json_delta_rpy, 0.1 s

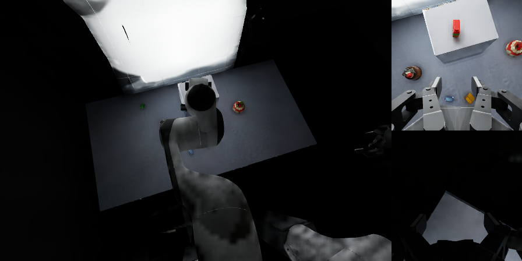R 338 -555 261, 14 9 -99, -53 85 0, 85. L 676 59 288, 34 -9 -94, -27 -96 -1, 45. Camera 356 166 1009, 30 -9 -95, -29 -96 0

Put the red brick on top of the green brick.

{"done": true}
